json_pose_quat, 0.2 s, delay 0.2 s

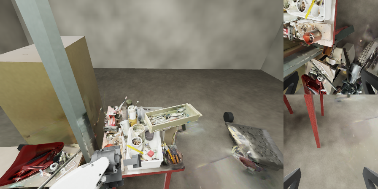R 368 -249 24, 81 -2 -59, 0 -100 4, 89. L 479 172 446, 46 5 -88, -87 -15 -47, 89. Base. Head 0 31. Camera 150 58 995, 85 0 -53, 0 -100 -1
{"right": {"position": [0.368, -0.249, 0.024], "rotation": [0.016, 0.891, 0.008, 0.454], "gripper": 0.089}, "left": {"position": [0.479, 0.172, 0.446], "rotation": [0.175, -0.739, 0.629, -0.164], "gripper": 0.089}, "base": [0.000, 0.000, 0.000], "head": [0.000, 0.543]}

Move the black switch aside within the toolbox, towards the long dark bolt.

{"right": {"rotation": [0.016, 0.891, 0.008, 0.455]}, "left": {"position": [0.479, 0.167, 0.466], "rotation": [0.177, -0.727, 0.649, -0.136]}}
